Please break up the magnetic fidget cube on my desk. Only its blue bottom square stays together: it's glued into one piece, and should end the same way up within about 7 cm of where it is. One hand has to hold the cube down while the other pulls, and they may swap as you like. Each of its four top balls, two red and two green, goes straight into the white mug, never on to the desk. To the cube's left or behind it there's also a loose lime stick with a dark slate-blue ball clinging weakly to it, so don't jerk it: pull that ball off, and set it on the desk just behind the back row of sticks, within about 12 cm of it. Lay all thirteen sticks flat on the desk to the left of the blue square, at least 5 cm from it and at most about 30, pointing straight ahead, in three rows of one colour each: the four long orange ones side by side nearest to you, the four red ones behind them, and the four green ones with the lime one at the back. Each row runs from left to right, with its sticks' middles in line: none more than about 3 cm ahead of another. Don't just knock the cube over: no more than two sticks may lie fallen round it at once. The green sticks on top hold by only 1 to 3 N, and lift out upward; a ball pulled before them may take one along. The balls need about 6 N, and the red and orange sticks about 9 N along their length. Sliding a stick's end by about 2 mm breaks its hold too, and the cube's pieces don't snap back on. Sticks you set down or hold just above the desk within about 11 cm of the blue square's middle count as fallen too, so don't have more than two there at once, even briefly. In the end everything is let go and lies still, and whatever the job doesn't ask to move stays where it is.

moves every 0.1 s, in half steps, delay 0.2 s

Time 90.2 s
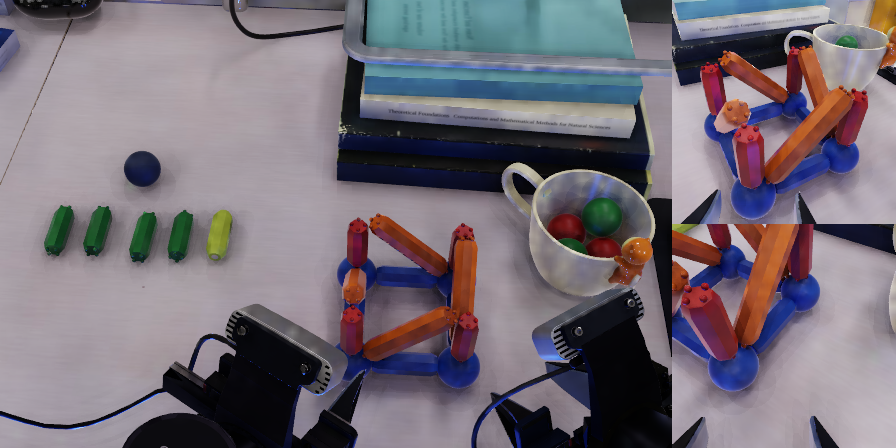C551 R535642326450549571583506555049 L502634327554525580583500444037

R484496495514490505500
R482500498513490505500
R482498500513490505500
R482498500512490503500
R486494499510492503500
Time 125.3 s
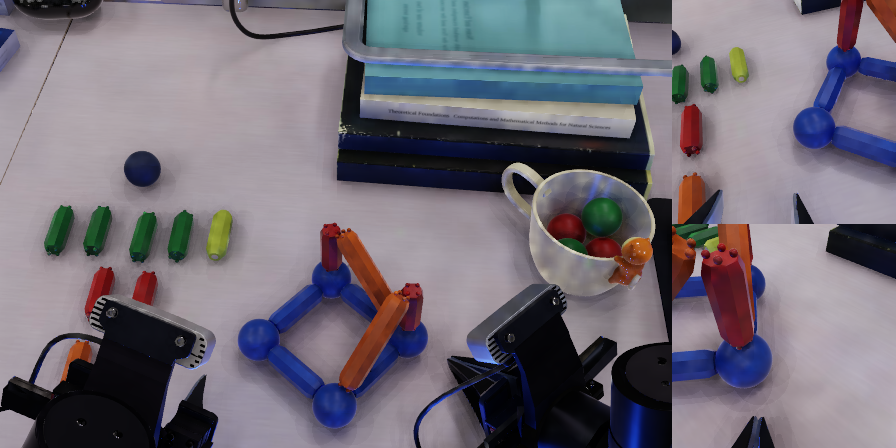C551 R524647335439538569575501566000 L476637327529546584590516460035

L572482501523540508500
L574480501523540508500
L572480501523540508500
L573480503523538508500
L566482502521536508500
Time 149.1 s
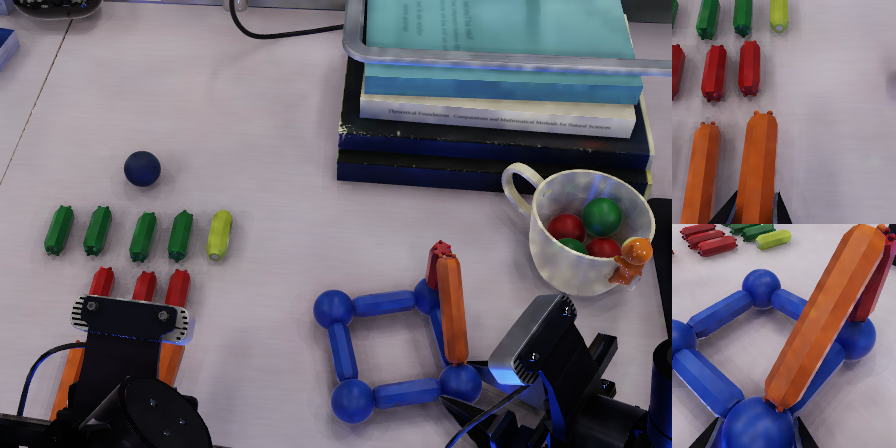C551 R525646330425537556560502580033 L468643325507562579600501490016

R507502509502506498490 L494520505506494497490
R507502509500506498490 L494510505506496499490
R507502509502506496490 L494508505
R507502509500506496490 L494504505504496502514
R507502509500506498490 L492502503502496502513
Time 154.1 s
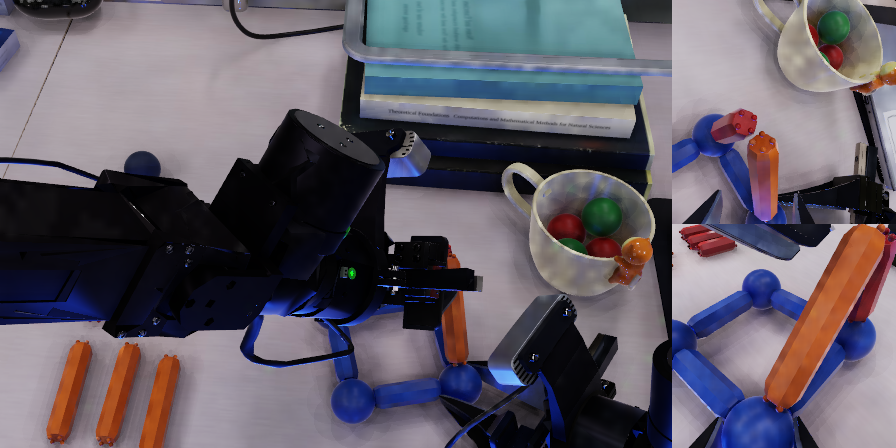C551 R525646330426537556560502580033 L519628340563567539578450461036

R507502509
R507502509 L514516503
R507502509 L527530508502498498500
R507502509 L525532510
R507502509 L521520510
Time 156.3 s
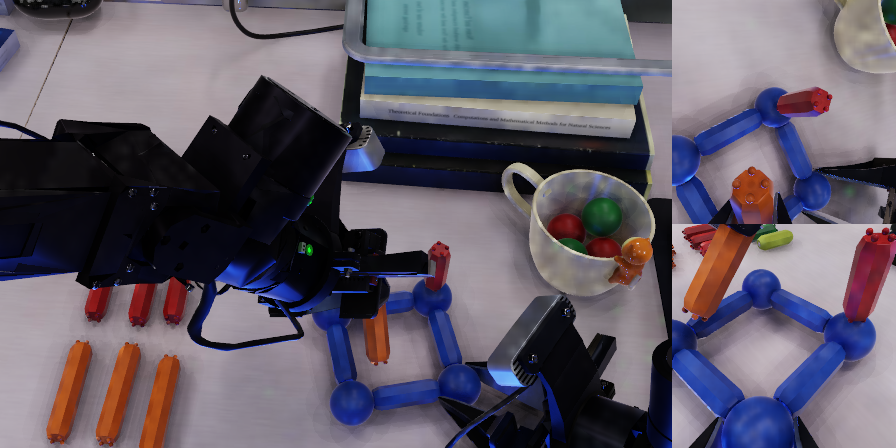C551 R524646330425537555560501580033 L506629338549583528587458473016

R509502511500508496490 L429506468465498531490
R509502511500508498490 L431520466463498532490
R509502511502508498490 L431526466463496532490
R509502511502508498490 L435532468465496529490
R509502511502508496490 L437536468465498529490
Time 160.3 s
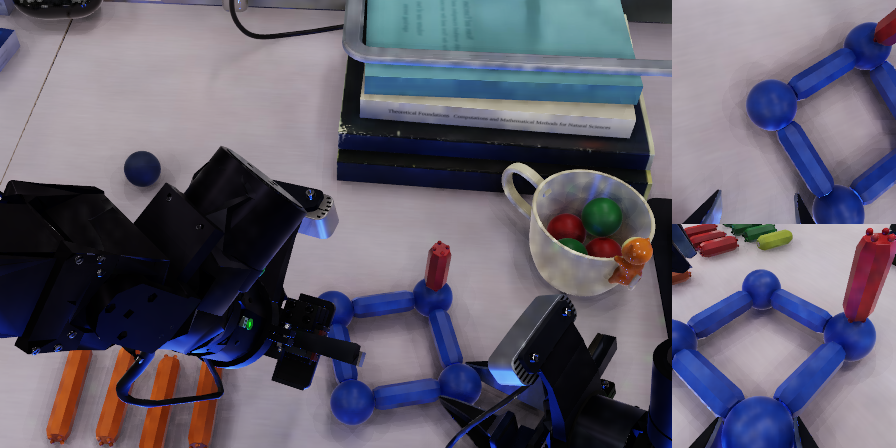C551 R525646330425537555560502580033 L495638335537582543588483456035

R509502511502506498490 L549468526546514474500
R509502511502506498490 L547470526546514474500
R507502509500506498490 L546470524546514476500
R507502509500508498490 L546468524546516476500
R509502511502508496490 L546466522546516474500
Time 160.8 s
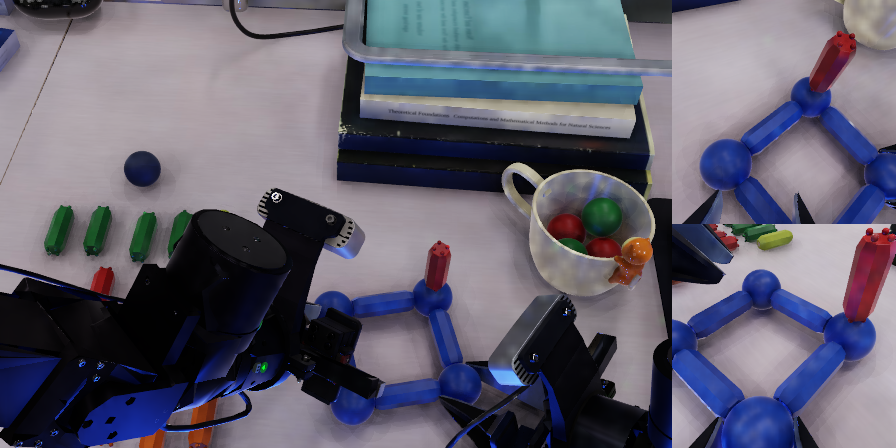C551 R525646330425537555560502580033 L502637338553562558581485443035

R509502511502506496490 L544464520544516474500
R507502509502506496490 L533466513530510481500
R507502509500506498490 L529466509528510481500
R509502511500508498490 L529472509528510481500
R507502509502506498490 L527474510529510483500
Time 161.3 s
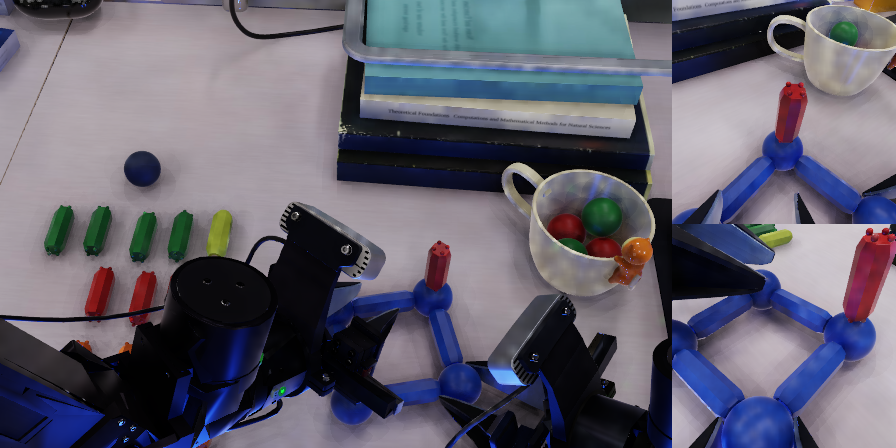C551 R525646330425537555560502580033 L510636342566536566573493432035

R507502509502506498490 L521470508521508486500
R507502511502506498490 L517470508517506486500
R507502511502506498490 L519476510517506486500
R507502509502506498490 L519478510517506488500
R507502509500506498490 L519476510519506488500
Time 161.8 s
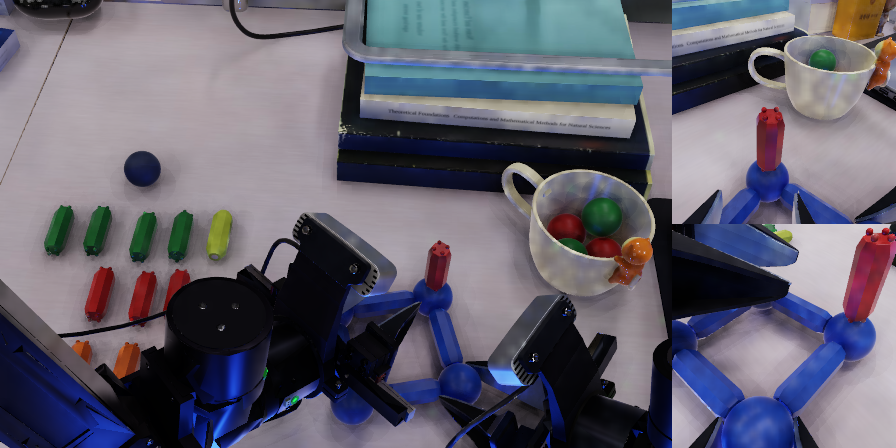C551 R525646330425537555560501580033 L514636343571523566569497427035

R507502509500506496490 L515474507515506489500
R507502509500506496490 L508478503509504491500
R509502509502506498490 L506478503505502493500
R509502509502508498490 L506480501505502493500
R507502509502506498490 L504482502505502493500
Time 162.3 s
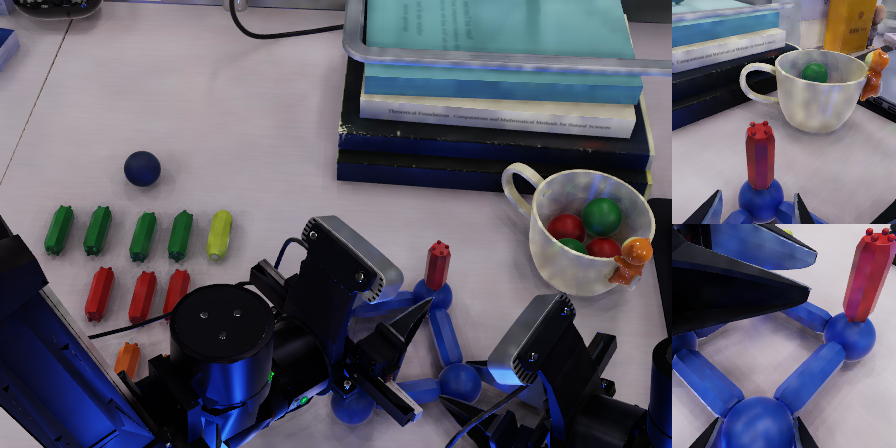C551 R525646330425537555560501580033 L516635345573518566567500426035

R507502509500506498490 L504482502505502493500
R507502509500506498490 L504486502
R507502509500506498490 L502492500
R507502509502506498490
R507502509502506498490
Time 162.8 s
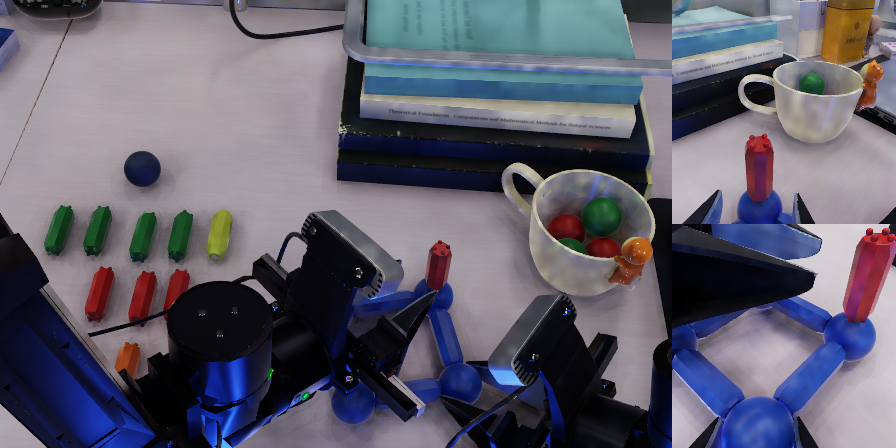C551 R525646330425537555560501580033 L517633345574514565566499425035

R507502509502506498490
R507502509500506498490
R507502509500506498490
R507502509500506498490 L511506513498500504500
R507502509500506496490 L523508528
R507502509500506496490 L527512530499500506500
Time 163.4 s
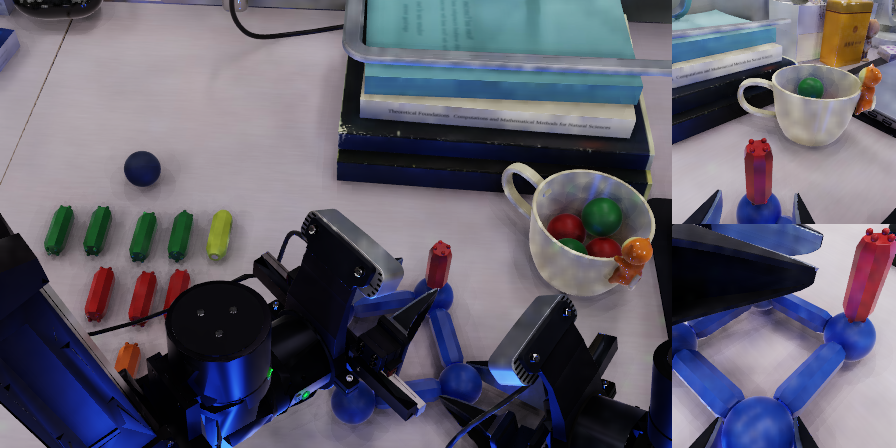C551 R525646330425537556560501580033 L517632345575514565566499425035

R507502509502506498490 L524514524499500506500
R507502509502506498490 L520510518
R507502509502506498490 L515508513
R507502509500506498490 L509506507498500502464
R507502509500506498490 L504506502498500502464
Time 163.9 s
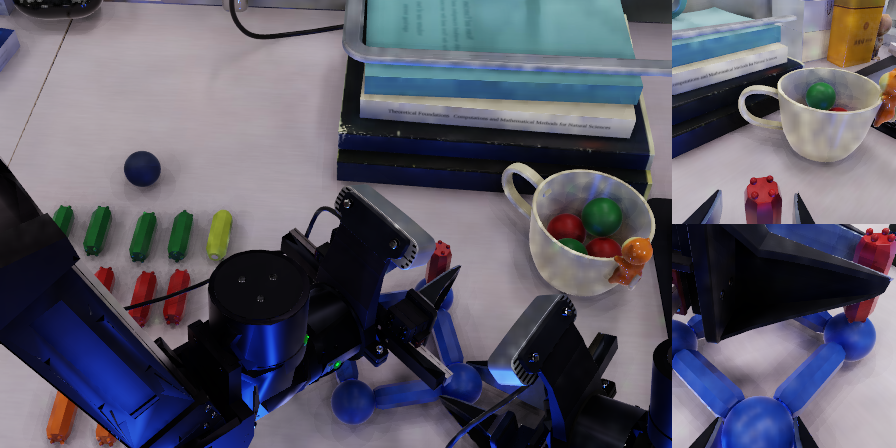C551 R525646330426537556560501580033 L522634352574515566566501425035

R507502509500506498490 L500504502498498502479
R507502509502506498490 L496502504498496502484
R507502509502506498490 L496504504498496502484
R507502509502506498490 L496504504498496502484
R507502509500506498490 L495504490
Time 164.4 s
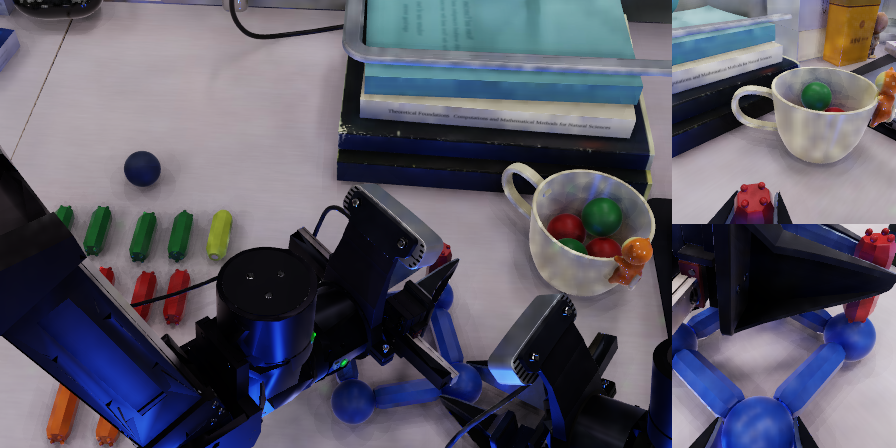C551 R525646330426537556560501580033 L523634351575516565565501424017

R507502509500506498490 L496504476
R507502509500506498490 L495504462
R511502513502510496490 L500504452
R516502519502512496490 L495502450486502505490
R520502526502516496490 L494500452473502511490
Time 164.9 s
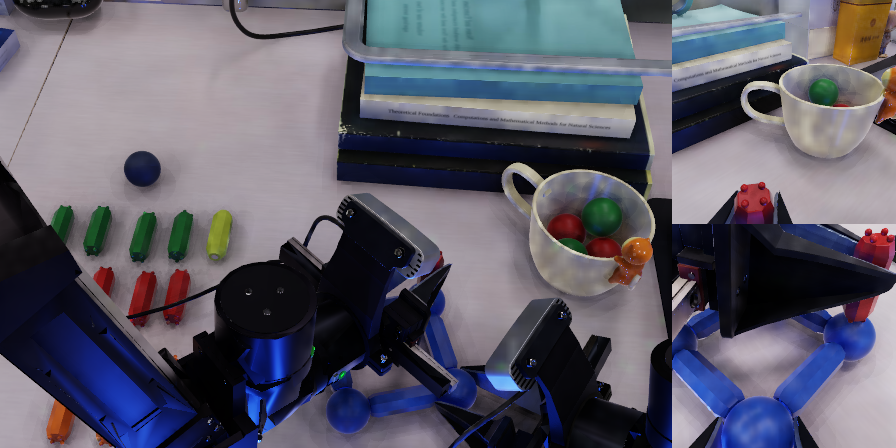C551 R523646328423537552557502582033 L521634350570516569570502428017

R525502534501522494490 L487500463463500513490
R530502539503526494490 L479506472459498514490
R523502530503520494490 L469512489459492516490
R505500508 L462510502459486516490
L460508506461484516490
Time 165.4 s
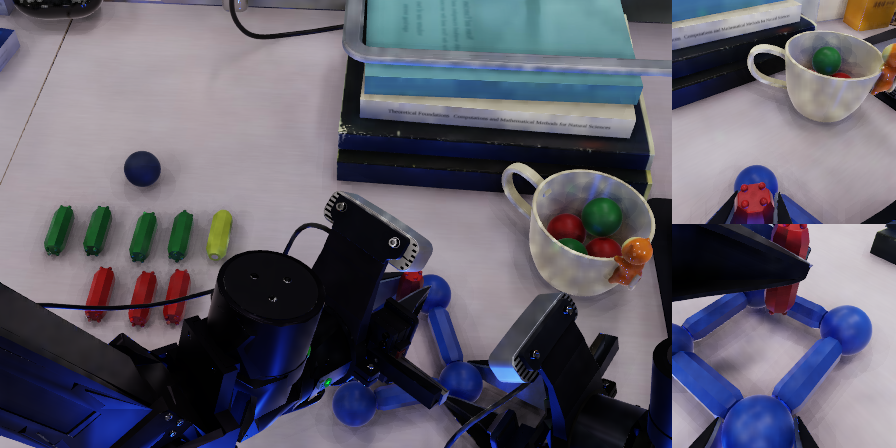C551 R525647331427537557562502578034 L515634343563541566574494433017

L460508504461486516490
L458510504461486516490
L460508502459486516490
L460508500459486516490
L460508500459486516490
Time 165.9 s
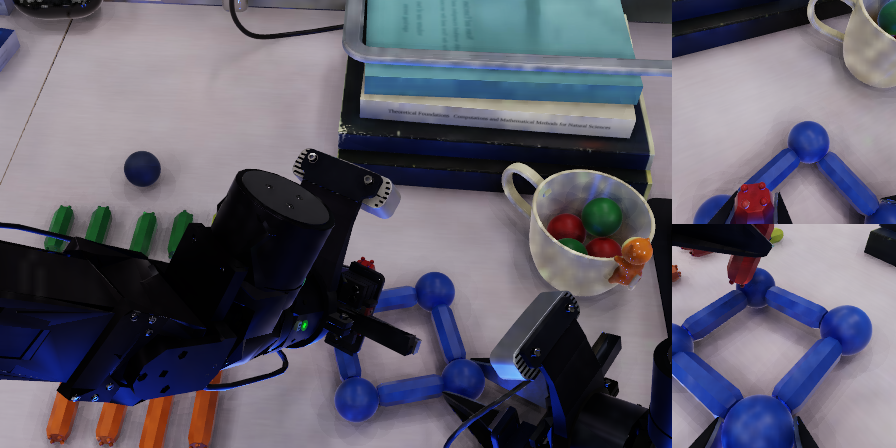C551 R525647331427537557562502578034 L505634346546567558584488448017

L460508498461486516490
L460512498459484516490
L457516496459484516490
L457516496459484516490
L459514496459486516490
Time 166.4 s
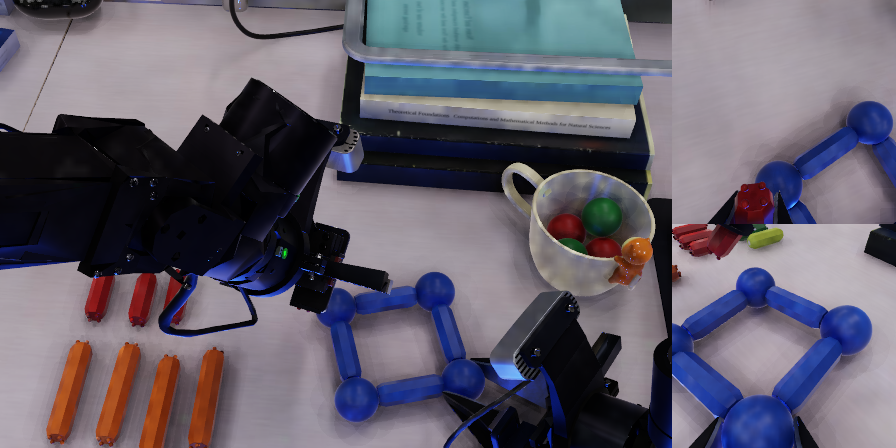C551 R525647331427537557562502578034 L496635348529587541592486463017

L459512496459486516490
L459514494459484516490
L457514494457484516490
L459516492457484516490
L459518492457484516490
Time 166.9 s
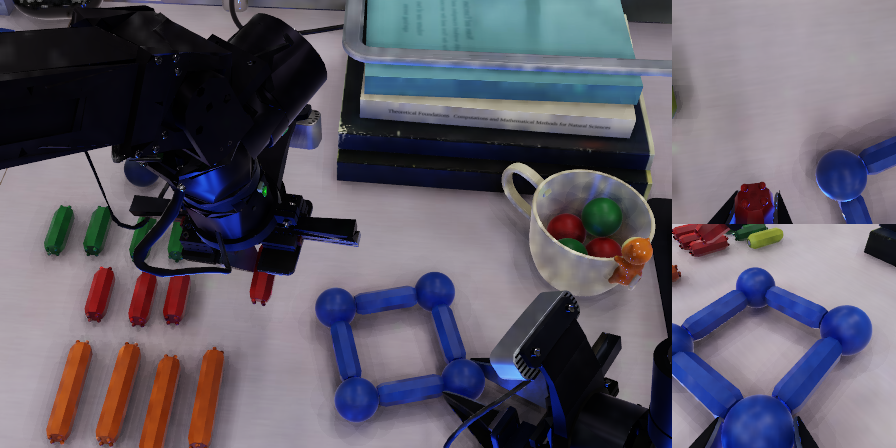C551 R525647331427537557562502578034 L487637350514597519597490478017

L463522489459484518490
L467524487459484518490
L477532486471488511490
L487540485482494504490
L497534490492498499490
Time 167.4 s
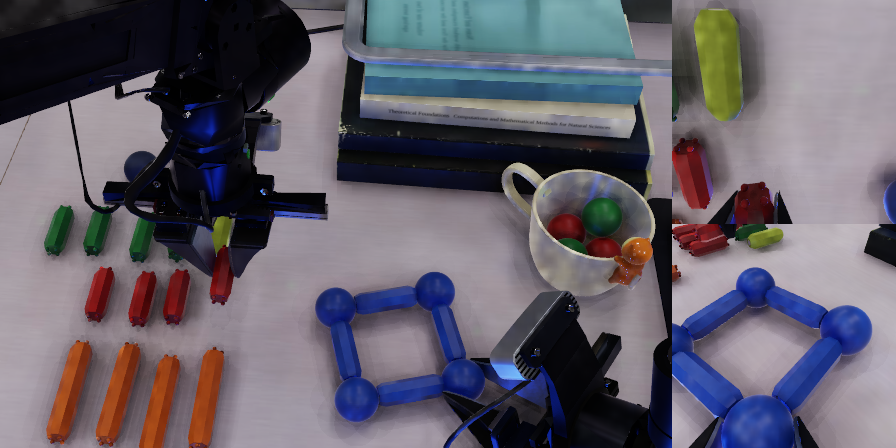C551 R525647331427537557562502578034 L477643352498599489600501493017

L503526494
L504516496
L504510496
L503506494496500498514
L503504494496500498513
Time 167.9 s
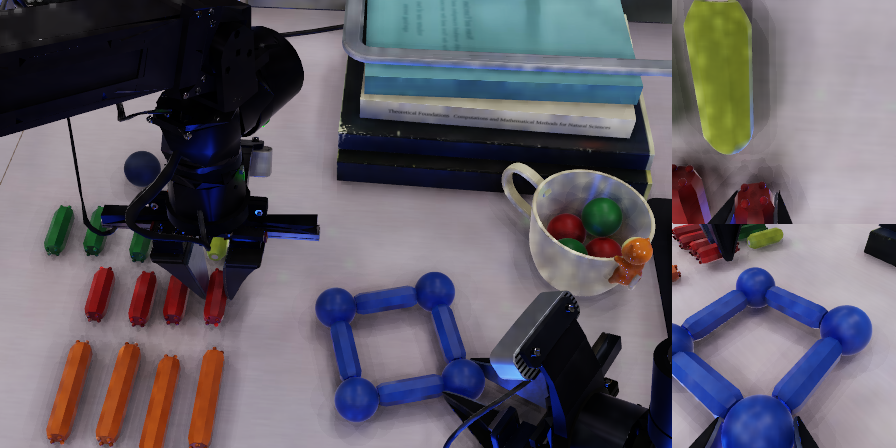C551 R525647331427537557562502578034 L477648351498599487600501494017

L503502494496498498510
L503500494
L503500494
L501500494
R502500502502500498517 L499470494500500500500
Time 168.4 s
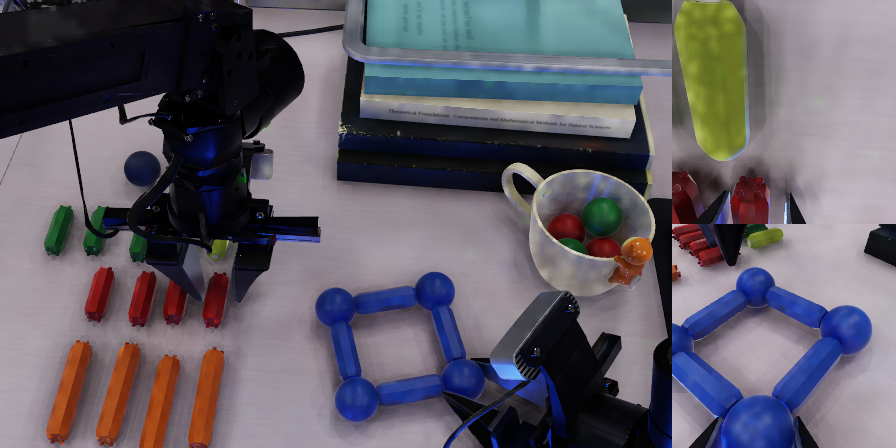C551 R525647331427537557562502578034 L477649351499599487600501494028

R502500502502500498517 L495442494504500500500
R500500500502500498514 L496438496
R484480495509490505500 L487436489518500498500
R481480494507488507500 L476438478528500499500
R484480495507488507500 L481446486528500499500
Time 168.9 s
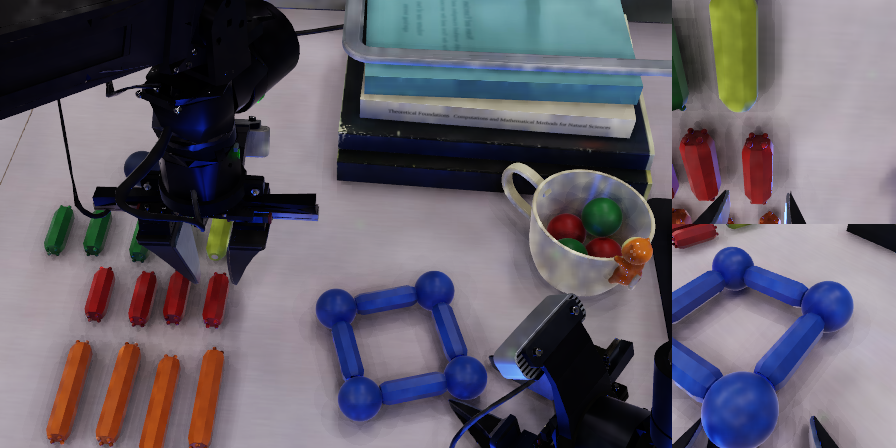C551 R528649332432542560567501575049 L476640349500599489600500494028

R503472484507492505500 L481448490532498499540
R526468474506496503500 L470448481534498499540
R528476475 L477452486530498499537
R527470471498496500531 L475448486534498497519
R533454465498496498531 L466444475538500498507
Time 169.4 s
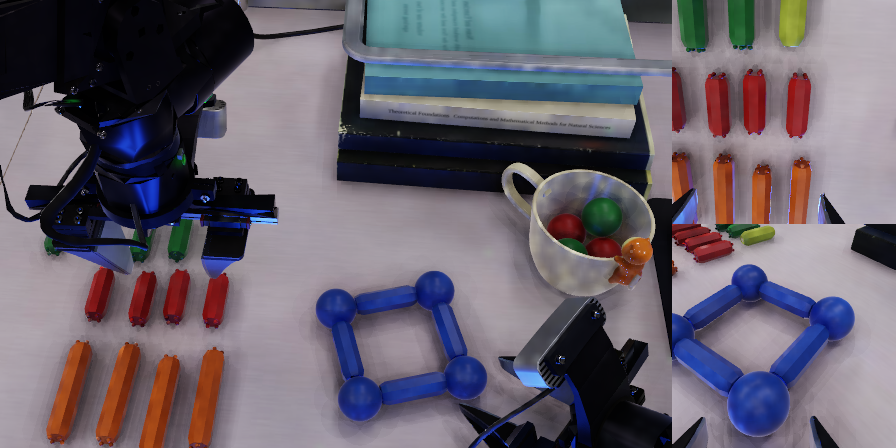C551 R531644328429538559564500576049 L469626343501599512600500494072

R542432458496496496518 L459428472546500498500
R546424452491496495500 L460426476548498498500
R542426452490494497500 L460432476544498498500
R536434453488494497500 L460432476544498498500
R523452462490494499500 L468448483532498499500
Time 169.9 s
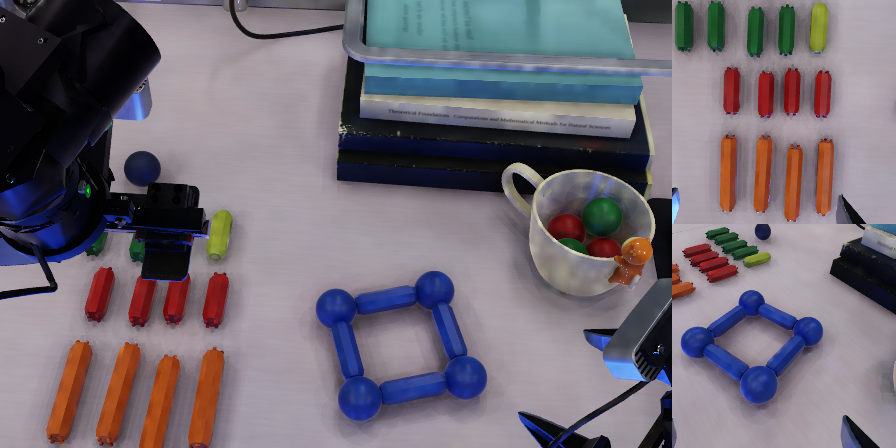C551 R542626321430539560564498576079 L460612335503591542600500493079

R513466471492494501500 L477460488522498500500
R504484482494496501500 L490482497512498501500
R499490490 L496492502508498501500
R496494496 L498498504
R498492498 L499496506
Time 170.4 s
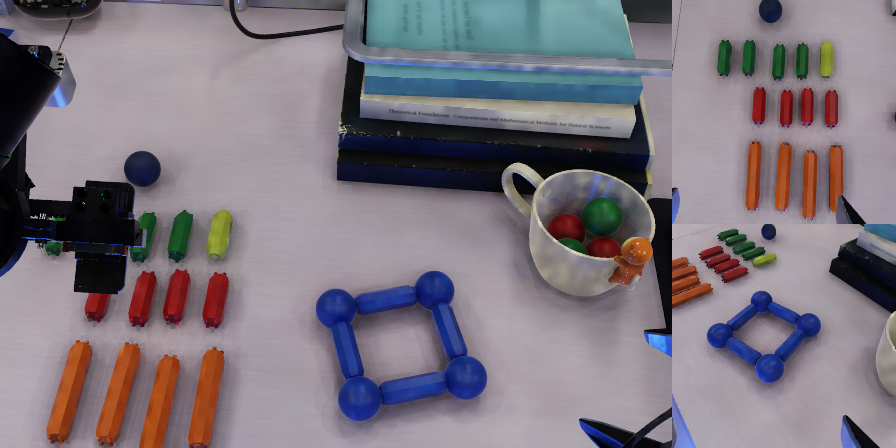C551 R546620315430544557564501577079 L455605331504583555600500493079

R498492500 L499496506
R498492500 L501496506
R496494500 L500496504
R498496500
hold
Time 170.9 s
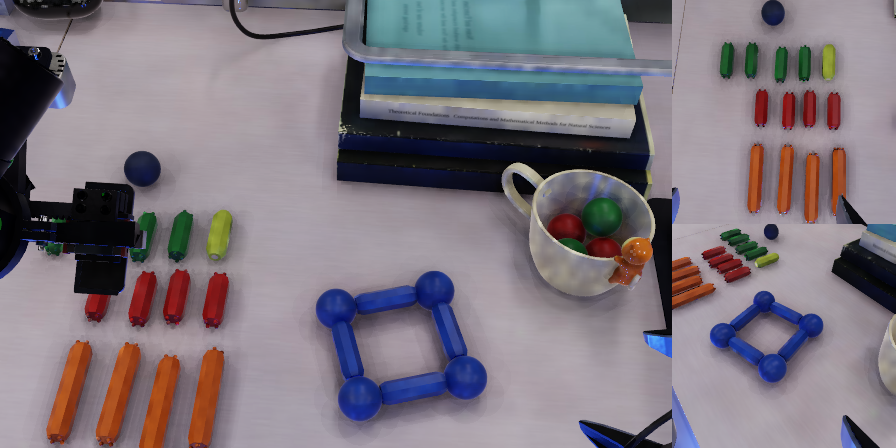C551 R546619315430544556563501578079 L455604332503582557600501494079

hold
hold
hold
hold
hold
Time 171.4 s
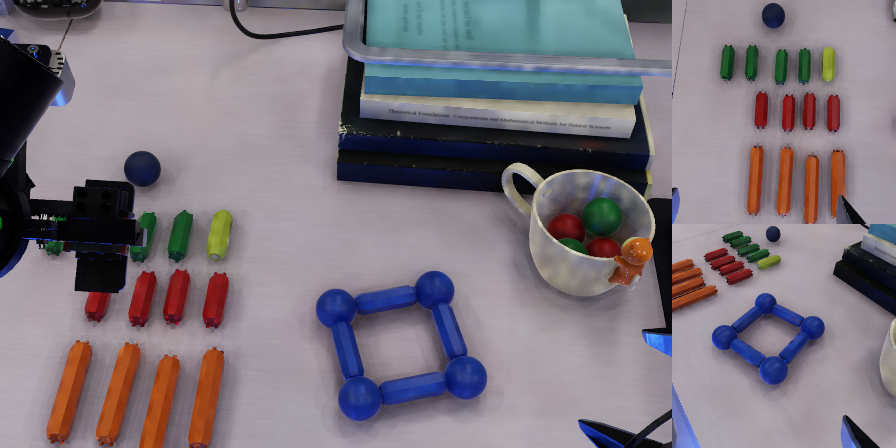C551 R546619315429543556563501578079 L455604332503582557600500494079

hold
hold
hold
hold
hold
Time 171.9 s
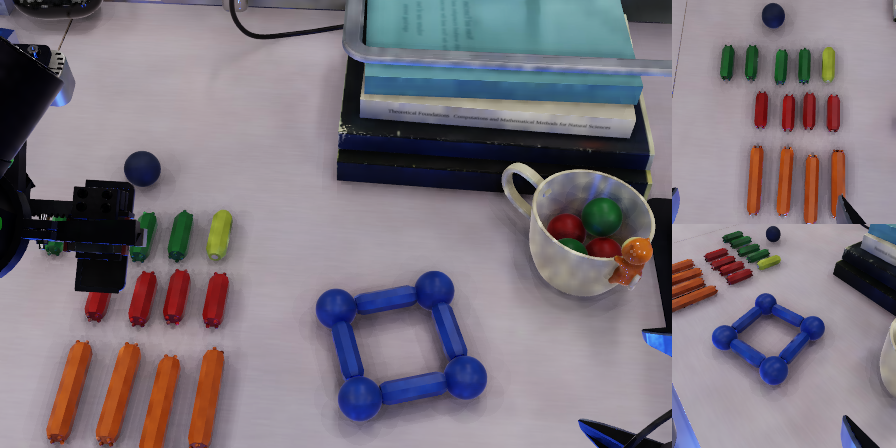C551 R546619315429543556563501578079 L455604332503582557600500494079

hold
hold
hold
hold
hold
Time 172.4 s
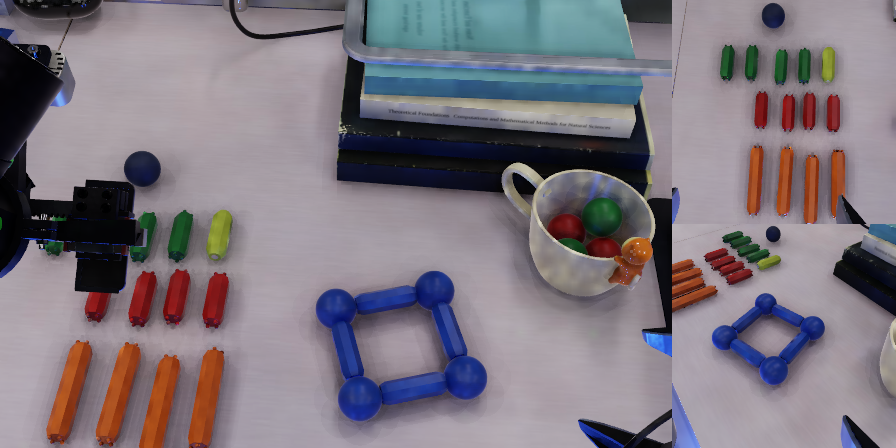C551 R546619315429543556563501578079 L455604332503582557600500494079

done
